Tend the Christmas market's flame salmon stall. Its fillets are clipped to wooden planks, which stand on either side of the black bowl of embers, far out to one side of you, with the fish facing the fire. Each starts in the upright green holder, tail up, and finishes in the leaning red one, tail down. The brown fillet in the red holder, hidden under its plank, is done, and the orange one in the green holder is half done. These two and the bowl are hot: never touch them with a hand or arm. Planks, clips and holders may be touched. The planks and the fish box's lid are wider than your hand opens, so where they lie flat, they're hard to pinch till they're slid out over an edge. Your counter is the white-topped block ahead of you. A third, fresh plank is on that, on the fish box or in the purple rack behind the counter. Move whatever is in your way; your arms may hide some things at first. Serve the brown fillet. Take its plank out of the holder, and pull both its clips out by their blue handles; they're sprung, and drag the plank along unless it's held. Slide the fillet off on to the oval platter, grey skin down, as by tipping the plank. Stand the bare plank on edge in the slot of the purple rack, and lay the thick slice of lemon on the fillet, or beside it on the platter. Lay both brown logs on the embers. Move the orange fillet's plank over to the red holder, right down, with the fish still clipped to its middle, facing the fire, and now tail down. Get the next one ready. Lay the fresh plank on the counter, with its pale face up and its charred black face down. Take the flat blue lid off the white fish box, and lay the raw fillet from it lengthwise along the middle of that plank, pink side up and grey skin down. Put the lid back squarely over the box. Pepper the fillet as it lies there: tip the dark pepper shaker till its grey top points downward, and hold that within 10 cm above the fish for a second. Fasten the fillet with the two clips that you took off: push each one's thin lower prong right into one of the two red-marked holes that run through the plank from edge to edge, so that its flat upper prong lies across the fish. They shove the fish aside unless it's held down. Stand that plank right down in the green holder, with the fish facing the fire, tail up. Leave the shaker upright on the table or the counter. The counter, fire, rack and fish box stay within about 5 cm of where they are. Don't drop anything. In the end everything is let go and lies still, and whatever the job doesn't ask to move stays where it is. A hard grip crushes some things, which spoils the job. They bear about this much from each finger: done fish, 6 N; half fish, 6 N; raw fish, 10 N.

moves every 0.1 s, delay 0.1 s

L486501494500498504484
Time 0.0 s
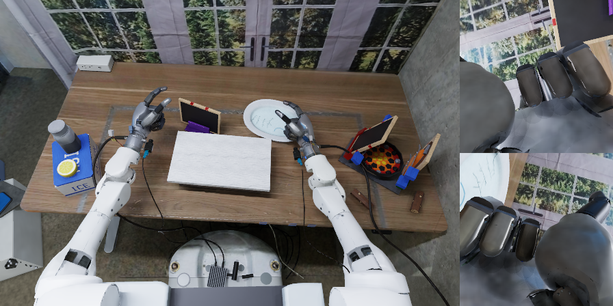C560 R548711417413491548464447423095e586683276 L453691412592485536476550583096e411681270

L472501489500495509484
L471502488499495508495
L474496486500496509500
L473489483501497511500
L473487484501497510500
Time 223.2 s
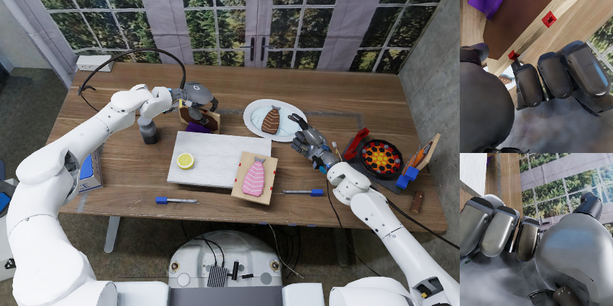C560 R552693394415476547494416446075e613666255 L484714414505600509538490592033e409640315

R483502495507491485500 L498470504
R482501496508491485500 L498484505
R480501495508491486500 L498494504
R479501494507491486500 L498495503
R477501494507491486500 L499495503
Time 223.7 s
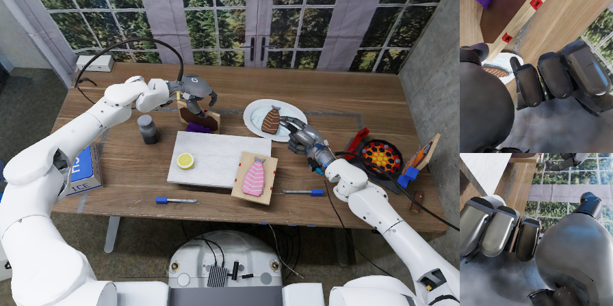C560 R543695391405496530482428433075e615663259 L484706414505599510538489592033e406637314

R476501494508490486500 L499495504
R474502494508490485500 L499496503
R474502494508491485500 L499498502
R472502494508491486500
R471503493507491486500
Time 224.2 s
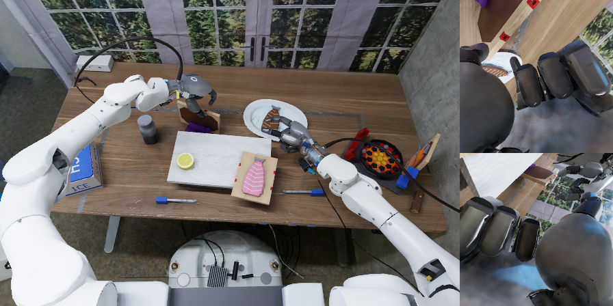C560 R531697387403519515477444420075e616661264 L483705415505599510538489592033e406637314

R469504493507491485500
R468503493508491485500
R466503492508491486500
R464503492508491486500
R462503491508491486500
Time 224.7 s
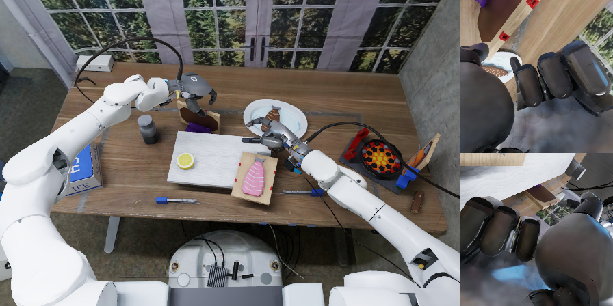C560 R517701383410544504477462410075e615661271 L483705415505599510538489592033e406637314

R462503491507491486500
R475500494504494492500
R474500494505494493500
R470505493506493488500
R473502491504493492500
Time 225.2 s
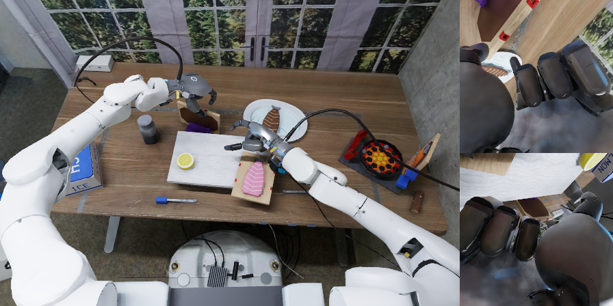C560 R503704379421562500481476405075e611663278 L483705415505599510538489592033e406637314

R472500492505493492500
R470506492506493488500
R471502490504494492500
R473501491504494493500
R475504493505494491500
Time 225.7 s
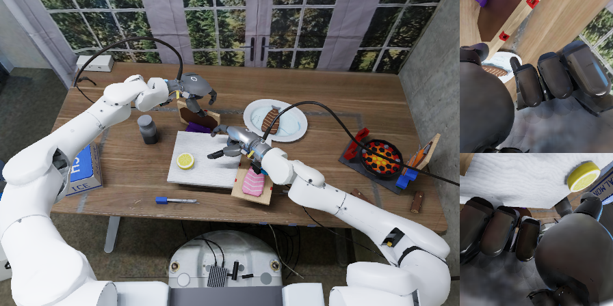C560 R491707375433574498489487402075e605665285 L483705415505599510538489592034e406637314

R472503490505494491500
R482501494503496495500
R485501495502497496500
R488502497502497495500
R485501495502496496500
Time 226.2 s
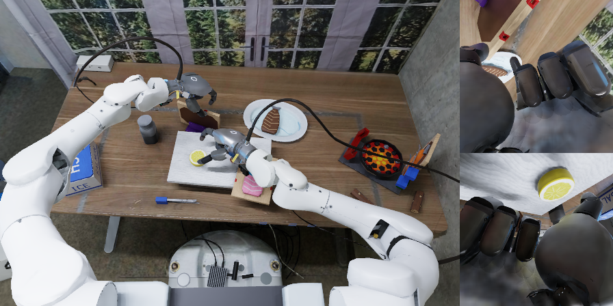C560 R482709372443582499494494400075e600666291 L483705415505599510538489592034e406637314

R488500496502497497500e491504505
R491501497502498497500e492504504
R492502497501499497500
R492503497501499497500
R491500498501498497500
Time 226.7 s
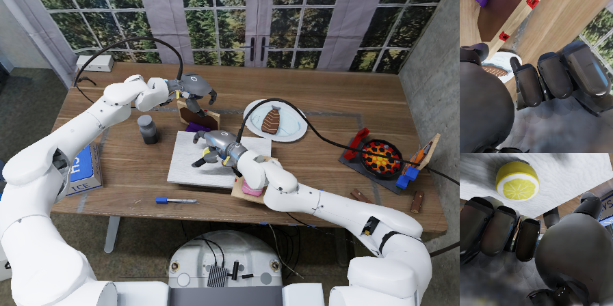C560 R477710370448585499498497400075e596667294 L483705415505599510538489592034e406637314

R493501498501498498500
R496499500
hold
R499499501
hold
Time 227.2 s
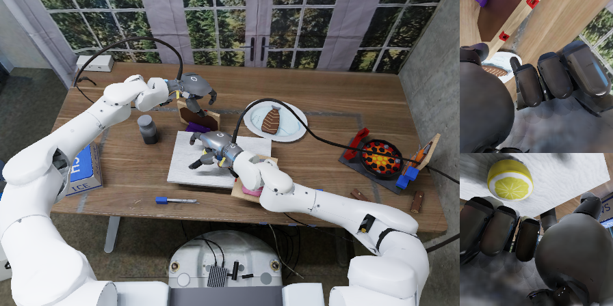C560 R475710369450586499499498400076e596667295 L483705415505599510538489592034e406637314

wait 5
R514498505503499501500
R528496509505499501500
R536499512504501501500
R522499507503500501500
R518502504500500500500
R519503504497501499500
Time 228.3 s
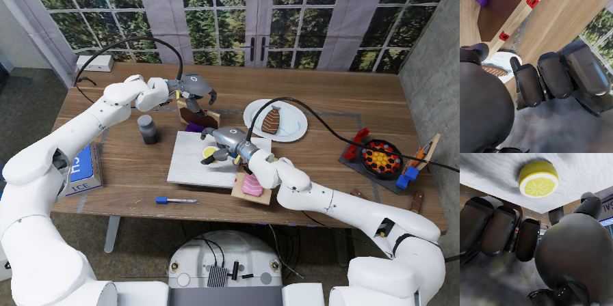C560 R485709373448585503501505400076e603663291 L483705415505599510538489592034e406637314

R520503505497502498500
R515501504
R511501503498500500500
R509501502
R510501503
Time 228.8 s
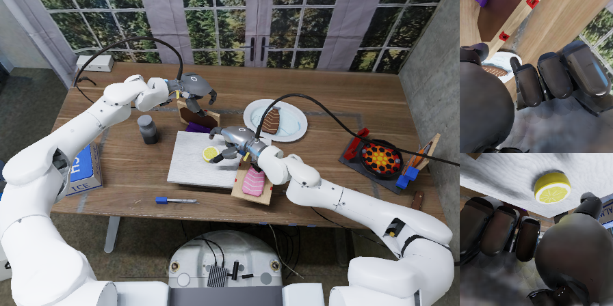C560 R492710375449586501500501400076e607660290 L483705415505599510538489592034e406637314

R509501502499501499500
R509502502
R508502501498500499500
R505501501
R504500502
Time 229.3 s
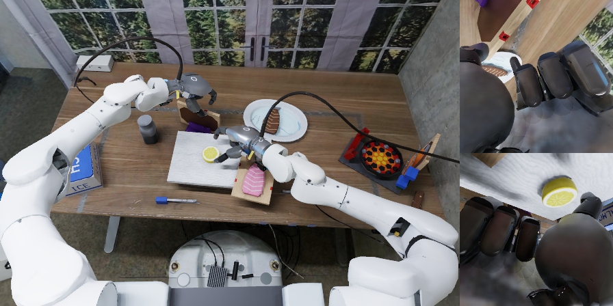C560 R495711375450587499500499400076e608659290 L483705415505599510538489592034e406637314

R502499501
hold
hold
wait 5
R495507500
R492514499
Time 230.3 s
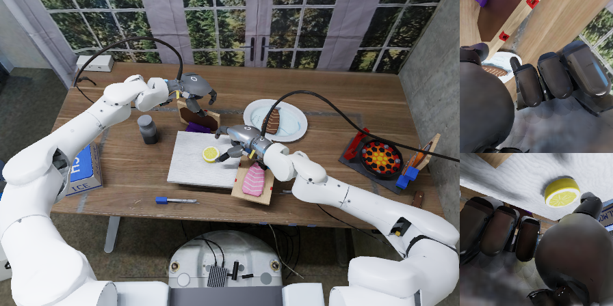C560 R496711376450587499500499400076e608658290 L483705415505599510538489592034e406637314

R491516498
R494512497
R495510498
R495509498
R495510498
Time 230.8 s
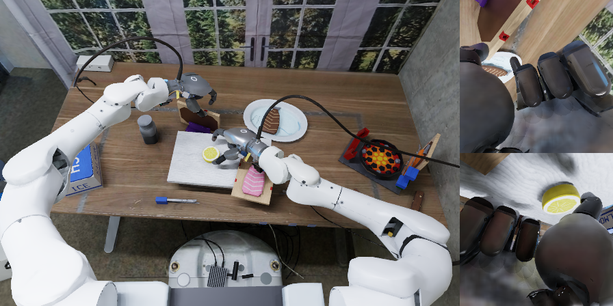C560 R493715376450587499500499400076e605661290 L483705415505599510538489592034e406637314

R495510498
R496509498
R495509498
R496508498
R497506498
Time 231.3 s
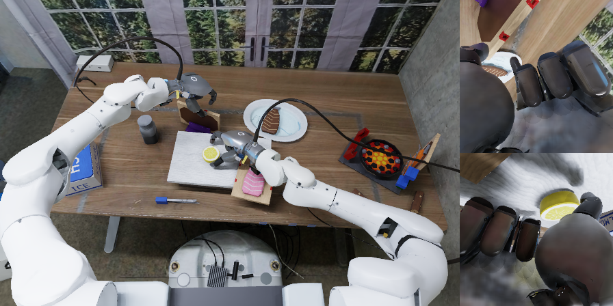C560 R491719376450587499500499400076e604663291 L483705415505599510538489592034e406637314

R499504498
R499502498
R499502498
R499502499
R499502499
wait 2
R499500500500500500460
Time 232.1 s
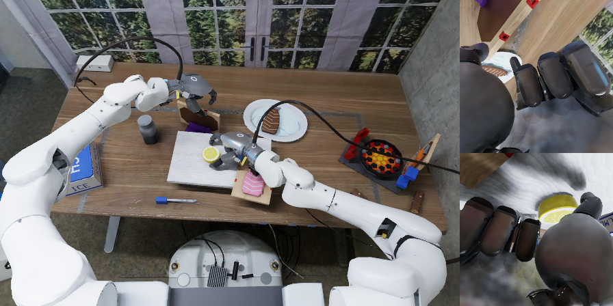C560 R491720375450587499500499400076e603663291 L483705415505599510538489592034e406637314

R500500500500500500460
R500500500500500500460
R501500500500500500460
R501500500500500500460
R500500500500500500460
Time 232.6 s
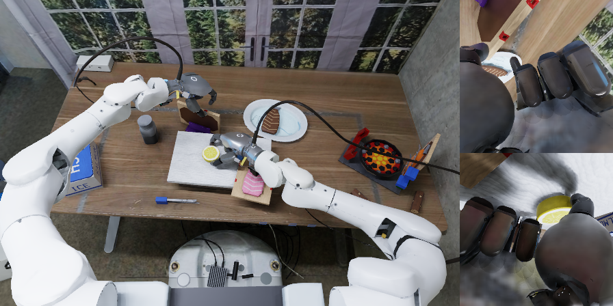C560 R491720375450587499500499400053e603663291 L483705415505599510538489592034e406637314

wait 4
R501485501
R502470501
R508467510499503501490
R514475518498506502490
R522487524497508502490
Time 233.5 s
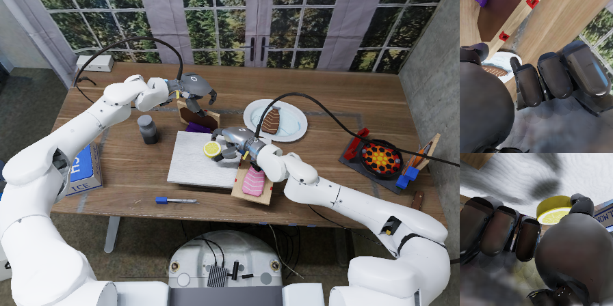C560 R493712377449586498497496400053e605661291 L483705415505599510538489592034e406637314

R525493527496509502490
R523496523496508501490
R523497523497508501490
R525497525497509501490
R528498528497510500490
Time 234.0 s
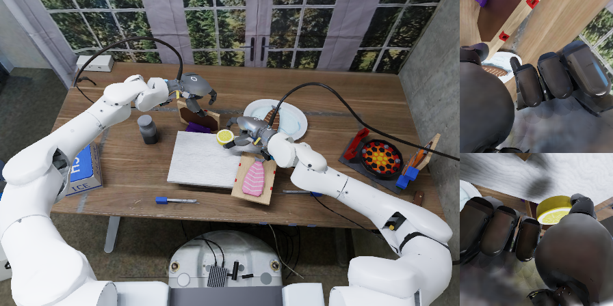C560 R504711387447585499483488402053e606659292 L483705415505599510538489592034e406637314

R527498527498510500490
R526499527499510501490
R527501527499510501490
R517500517499507500490
R518502516500507499490
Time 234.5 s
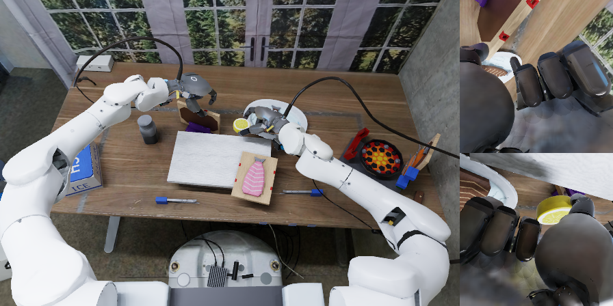C560 R517712400447585504466484407053e605659294 L483705415505599510538489592034e406637314

R521503521501508499490
R528506525501510499490
R517503516501506500490
R516505515502506499490
R521510518503508498490
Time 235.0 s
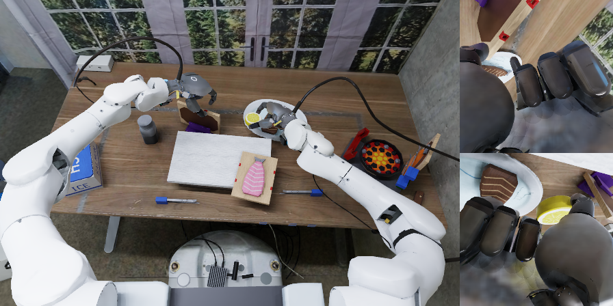C560 R527715408450586512455486412053e603660294 L483705415505599510538488592034e406637314

R527514521503509498490
R517509512501506499490
R517509512502505499490
R521511517504506498490
R527517518504508497490
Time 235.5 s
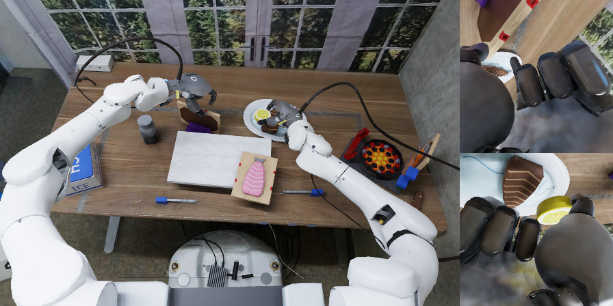C560 R537720417454586522444491418053e600663295 L483705415505599510538488592034e406637314

R515511510502505498490
R509511507502503499490
R510512509503503499490
R512516507502503498490
R509513505501503499490
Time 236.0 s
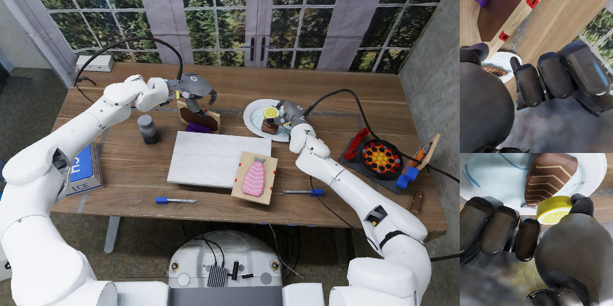C560 R546727423460586530437498422053e597666295 L483705415505599510538488592034e406637314

R504511503
R501510501
R500509500
R499508500
R499508500
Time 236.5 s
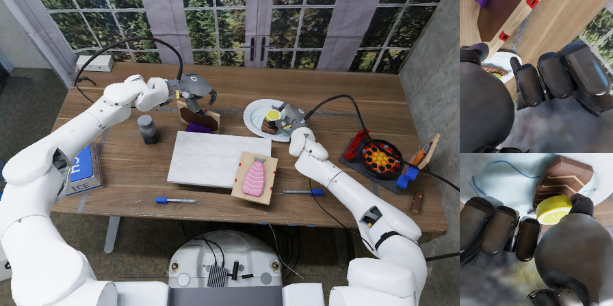C560 R548732424461586532435498424053e595667295 L483705415505599510538488592034e406637314

R500508500
R500507500
R499504500
R498501500
hold
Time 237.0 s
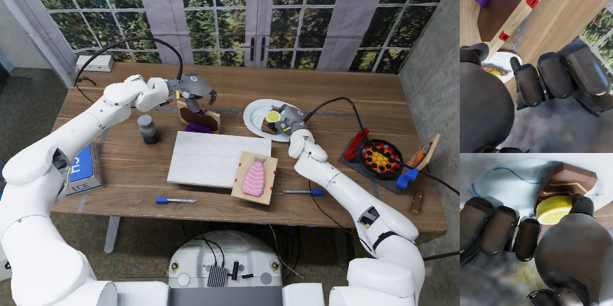C560 R548734424461586532435499424053e594668295 L483705415505599510538488592034e406637314

hold
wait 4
R499501500500500499526
R500501500500500499526
R500501500500500500520
R501498501
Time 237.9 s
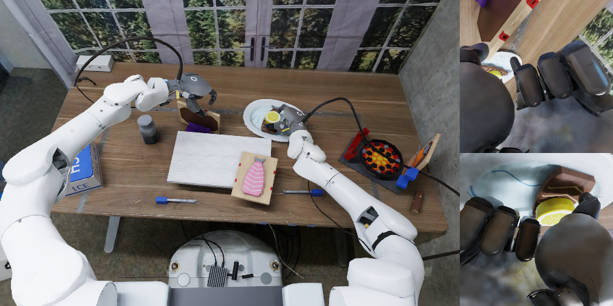C560 R547735424461587531436499424072e594668295 L483705415505599510538488592034e406637314

R502498501
R501498501
hold
R507483495
R513466490
R520461485504502501500
R522466480507503503500
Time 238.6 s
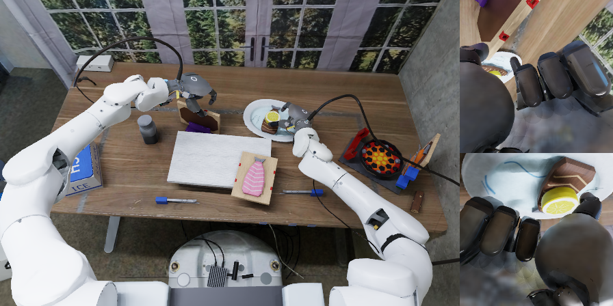C560 R551727421461586533435500424074e599666292 L483705415505599510538488592034e406637314

R523480474507504503500
R524487473507505502500
R523489474508506502500
R523489473508506501500
R522488472507505499500
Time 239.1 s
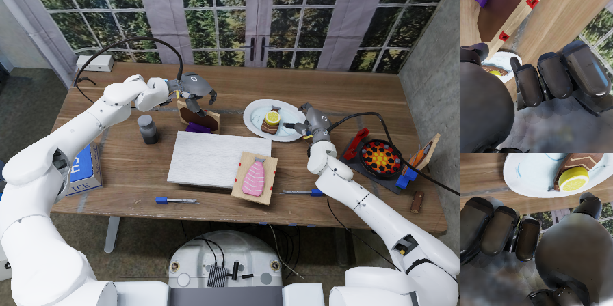C560 R563715410462579548428507431074e610665277 L483705415505599510538488592034e406637314

R522487473506505499500
R514492482504503499500
R514492482504503497500
R517486478505504496500
R520484474506504495500
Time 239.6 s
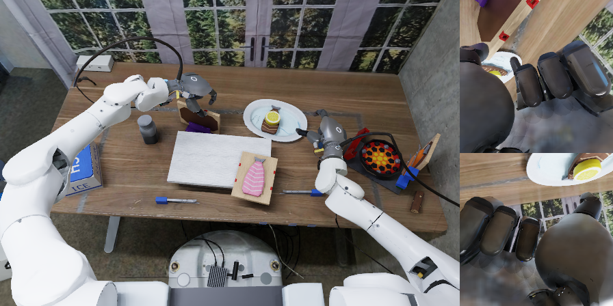C560 R573709400468574559424517438074e615662265 L483705415505599510538488592034e406637314

R513491482504502497500
R517487476504502493500
R525476467506503488500
R526473463507502484500
R524477463505500482500e511474470
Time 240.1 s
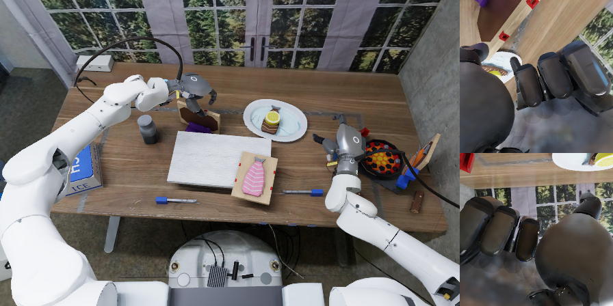C560 R584698388482570569424535445074e621653254 L483705415505599510538488592034e406637314

R521481466503499481500e509475472
R520484469502498482500
R518486473502496481500
R517487476502496481500e503478475
R517491478501496481500e500486470
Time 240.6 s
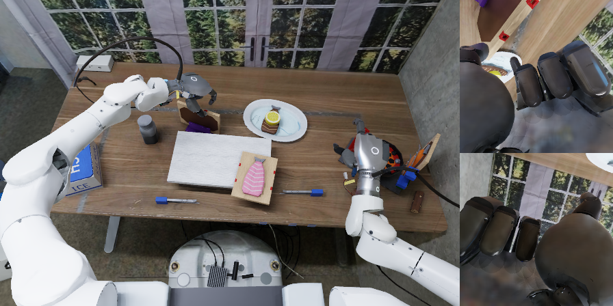C560 R594687374503566575443563446074e626639243 L483705415505599510538488592034e406637314

R520494478499496482500
R520494480499496482500
R520495482499496481500
R519497483499495481500e498487476
R519497484499494481500e497488475
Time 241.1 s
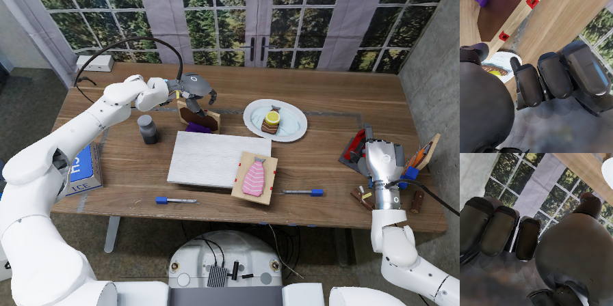C560 R601681365517561578473579444074e626630232 L483705415505599510538488592034e406637314

R522498486499495482500
R521498487499495482500
R520499488498495481500
R521500489498495481500
R521500490498495482500
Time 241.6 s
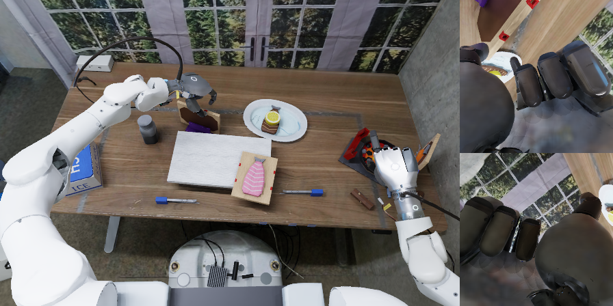C560 R609679359527554580507582443074e625623223 L483705415505599510538488592034e406637314

R521501490497495482500
R521502491497495481500
R522503491497495481500e498492492
R522504492497495481500e498494493
R524503493497496481500
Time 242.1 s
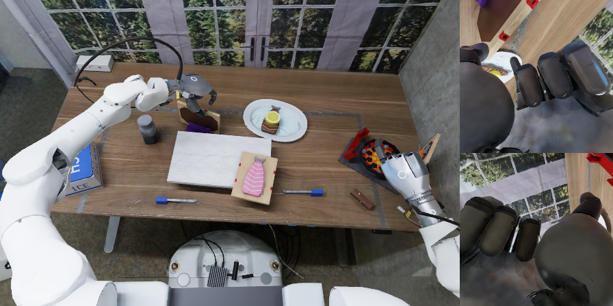C560 R617680355535546582540572443074e625617220 L483705415505599510538488592034e406637314

R524504494497496482500
R524506494496496482500
R524508494496496481500
R525508495496496481500e499501496
R526510496495497481500e498504495
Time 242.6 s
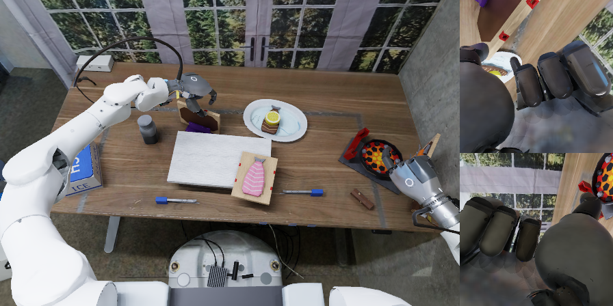C560 R627683352541538583566550444074e625614220 L483705415505599510538488592034e406637314

R528507498496498481500
R526507499496498483500
R522509498496499485500
R517509498497499488500
R513507499497499491500e499506499
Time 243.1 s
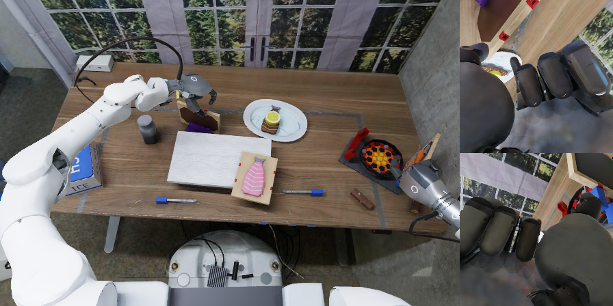C560 R638688350548530582580524445074e625614220 L483705415505599510538488592034e406637314

R512506499498500493500e499507497
R511502501499501495500
R509504500499501495500
R508504500499500495500
R508504499498500496500
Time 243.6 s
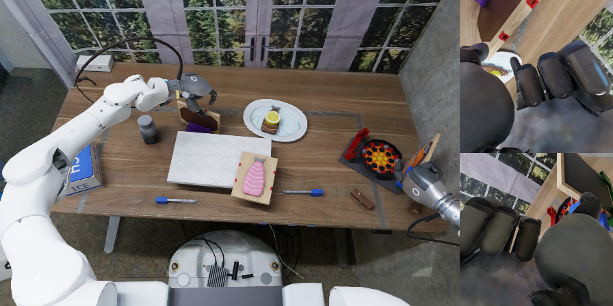C560 R643691350551527582582513445074e625615220 L483705415505599510538488592034e406637314

R508505499498500496500
R506503500499500496500
R503501500
Re499504497
Re499504497
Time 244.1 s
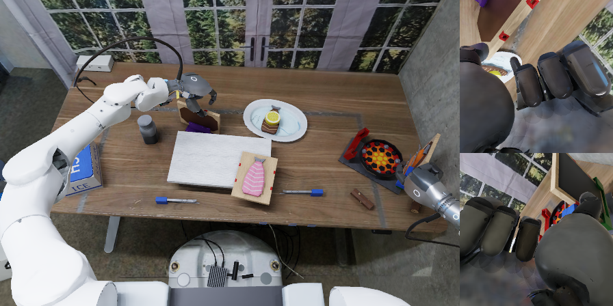C560 R645692350552526581583507445074e625615221 L483705415505599510538488592034e406637314

hold
hold
hold
hold
hold
hold
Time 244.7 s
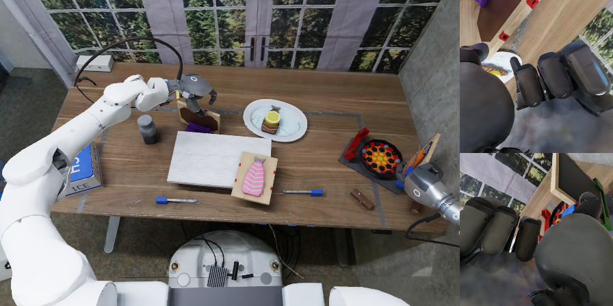C560 R645692350552526581583507445074e625615221 L483705415505599510538488592034e406637314

hold
R505502506500500500461
R508504512500500500461
R509503513500500500487
R505502508
R505501506
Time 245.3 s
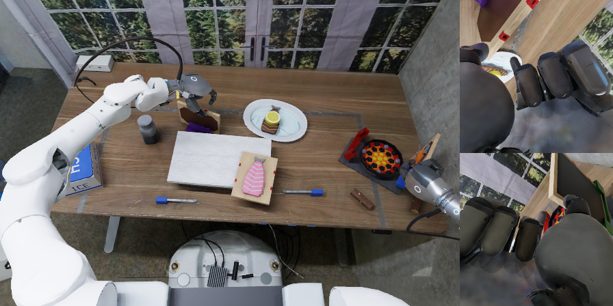C560 R648693354552526581583507445034e626617224 L483705415505599510538488592034e406637314

R505502507
R505501508
R505501507
R505501507
R505502507
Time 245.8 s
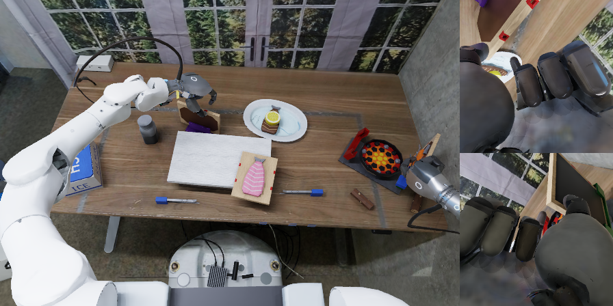C560 R650694357552526581583507445034e627618227 L483705415505599510538488592034e406637314

R503501505
R501500502
Re499504497
Re499504497
hold
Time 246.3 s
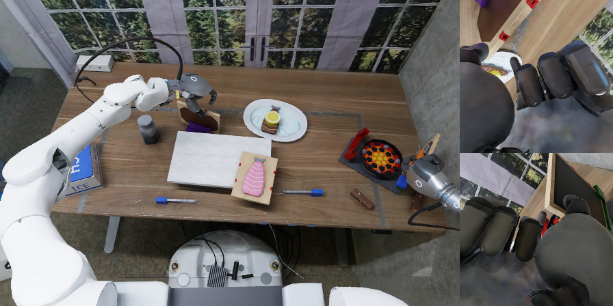C560 R651695358552526581583507445034e627619228 L483705415505599510538488592034e406637314

hold
hold
hold
R501500501500500499465
R501500501500500499465
R498498502500500500495
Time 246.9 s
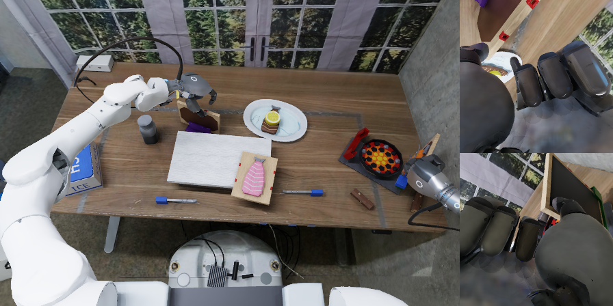C560 R651695358552526581583506444008e627620228 L483705415505599510538488592034e406637314

R498498502500500500495
R498498502500500500495
R498498501
R498498501
R499498502
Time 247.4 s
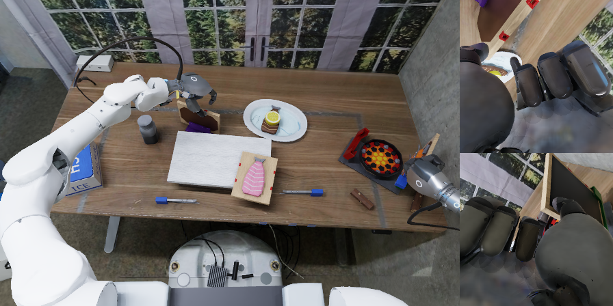C560 R651695358553527581583506444008e627619228 L483705415505599510538488592034e405637314

R499498501
R499498501
R499498501
R499498501
R499498501
R499486501 L501490492495494499500
R499474501 L502481485489488498500
R497468501502500501495 L504476481488487498500
R496473497501500502495 L505478480488488498500
R487479493501499505495 L505479481488487497500
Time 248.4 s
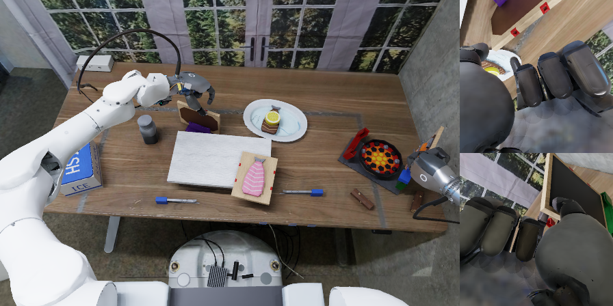C560 R648685359551526582583508445008e626617224 L483698410507600496522502598034e402636311

R482481490501500508495 L504478483489487497500
R475488488501500510495 L504481486491488497500
R471492488501500511495 L504483489493490497500
R472496487500499511495 L503486490493491498500
R472498488500499511495e493505484 L502487491494491498500
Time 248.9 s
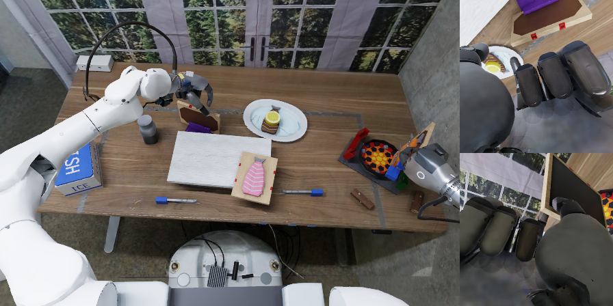C560 R635676355544531584582524448008e624615216 L485691402515597480501520598034e399634310

R472498489500499512495e493507485 L503487491494490497500
R468498490501499513495 L503488490494490497500
R468499490500498513495 L502490491494490497500
R468502490499498513495 L502490491494490496500
R471503491499498512495 L502491492494490496500
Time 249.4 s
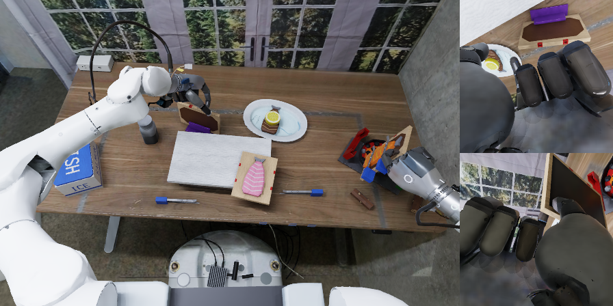C560 R617673351533538586577542452008e621617211 L485686398525593472484532593034e398633310

R470505492499497512495 L501494491495490495500
R469506492499497513495 L501497490495490494500
R471506493498498512495 L500499490495491495500
R470507494498497512495 L498501491495490494500
R468507494498496513495e499512500 L497501491496490492500
